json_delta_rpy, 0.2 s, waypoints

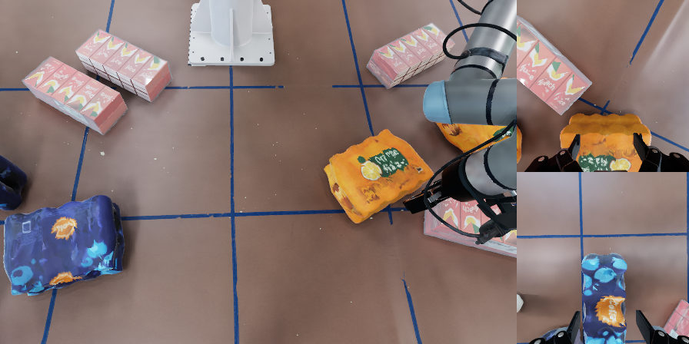R 511 -639 185, 0 0 -100, -100 3 0, 87. L 623 393 145, -15 -8 -99, 45 -89 0, 88. Camera 852 -4 791, -42 7 -90, 6 100 5

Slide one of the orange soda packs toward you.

{"right": {"position": {"x": 0.6, "y": 0.3, "z": 12.3}, "rotation": {"roll": 0.1, "pitch": 0.0, "yaw": 0.1}, "grip": 1.00}, "left": {"position": {"x": 0.1, "y": 0.0, "z": 0.0}}}
